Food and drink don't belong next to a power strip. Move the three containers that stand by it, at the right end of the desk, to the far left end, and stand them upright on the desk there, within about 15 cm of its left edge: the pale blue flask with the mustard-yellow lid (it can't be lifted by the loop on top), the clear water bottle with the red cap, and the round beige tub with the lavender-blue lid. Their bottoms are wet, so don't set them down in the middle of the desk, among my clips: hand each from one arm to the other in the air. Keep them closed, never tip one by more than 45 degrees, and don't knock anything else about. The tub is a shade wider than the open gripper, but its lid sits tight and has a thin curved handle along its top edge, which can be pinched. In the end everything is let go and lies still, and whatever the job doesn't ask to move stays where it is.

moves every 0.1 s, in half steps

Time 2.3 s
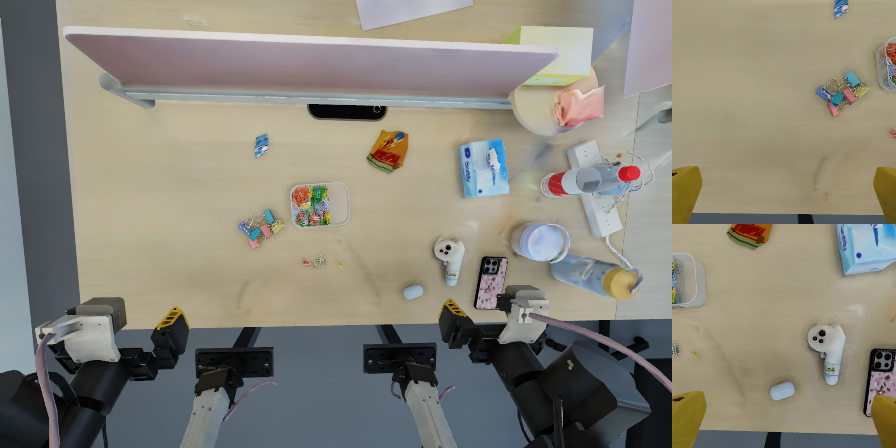C597 R567619202498590543600503499094 L432614202498586551600502499094

R528510495510512499500
R557518489518524499500
R549512485516522499500
R547506481520522499500
R555508485526526497500
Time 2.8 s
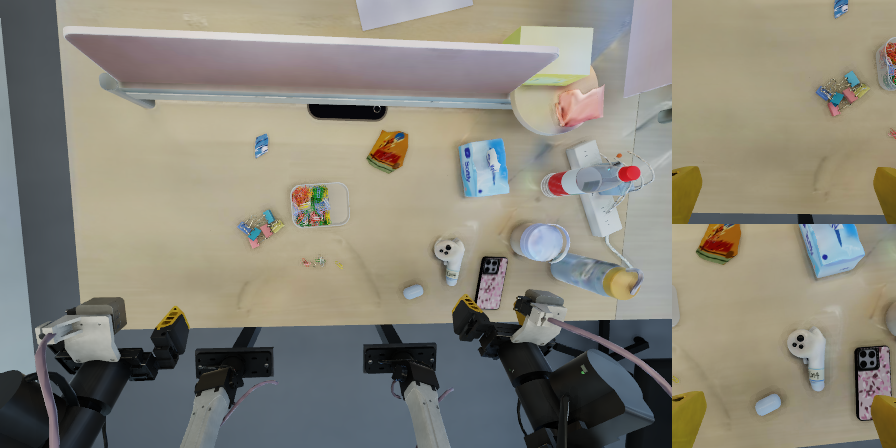C597 R578624201507586551599501484094 L432614202498586551600502499094

R545508484520522499500
R545510482520522499500
R557514487524526497500
R547512485520522499500
R547514483520522499500
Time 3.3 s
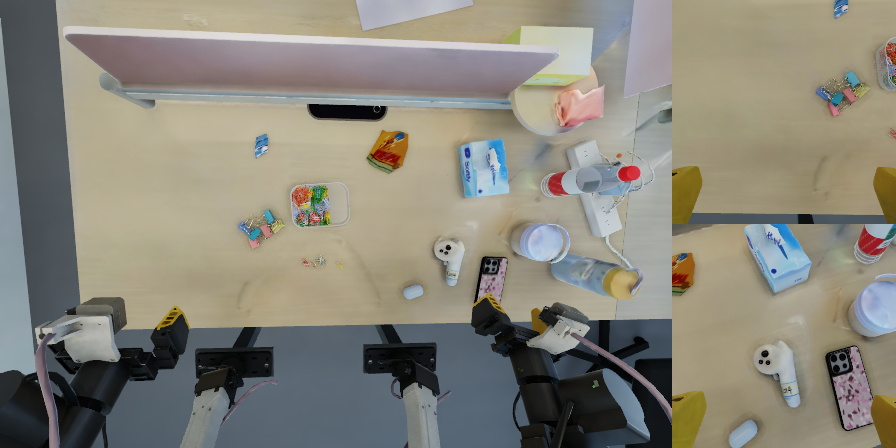C597 R591628198520578559594500467094 L432614202498586551600502499094

R555514485524526497500
R549514485520524497500
R551518483520524495500
R561518485522526493500
R553518483520524495500
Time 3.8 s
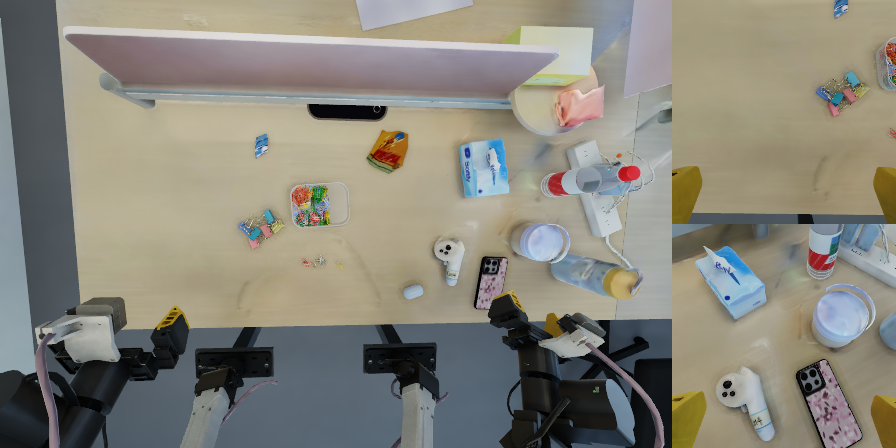C597 R605633195537568563587500450094 L432614202498586551600502499094

R553520483518524495500
R561520483520526493500
R557520483518524493500
R559524481518524493500
R565526481518526491500
